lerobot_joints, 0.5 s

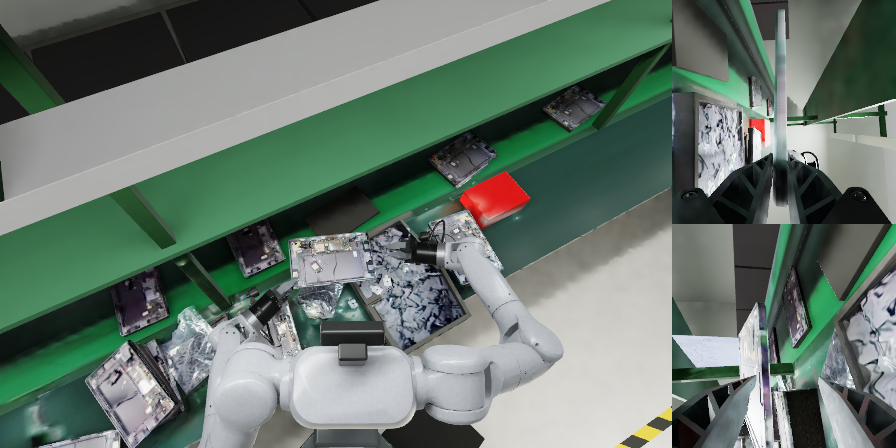R joints -65 -34 45 -79 119 58 21, 424 -136 184, 21 93 -29, -6 -28 -96, 41. L joints 130 -71 -105 -115 -98 48 -18, 312 153 204, 71 -70 -5, 1 -7 100, 8. Camera -83 20 1292, 48 1 -88, 0 -100 -1
{"right_j1.pos": -65.2, "right_j2.pos": -33.8, "right_j3.pos": 45.4, "right_j4.pos": -79.5, "right_j5.pos": 118.6, "right_j6.pos": 57.6, "right_j7.pos": 20.6, "right_grip.pos": 53, "left_j1.pos": 130.5, "left_j2.pos": -70.8, "left_j3.pos": -105.5, "left_j4.pos": -114.7, "left_j5.pos": -97.5, "left_j6.pos": 48.0, "left_j7.pos": -18.3, "left_grip.pos": 10}

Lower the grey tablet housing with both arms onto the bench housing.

{"right_j1.pos": -40.7, "right_j2.pos": -38.4, "right_j3.pos": 7.7, "right_j4.pos": -72.6, "right_j5.pos": 98.2, "right_j6.pos": 59.7, "right_j7.pos": 61.7, "right_grip.pos": 52, "left_j1.pos": 139.1, "left_j2.pos": -47.0, "left_j3.pos": -107.5, "left_j4.pos": -103.5, "left_j5.pos": -90.9, "left_j6.pos": 53.3, "left_j7.pos": -51.4, "left_grip.pos": 0}
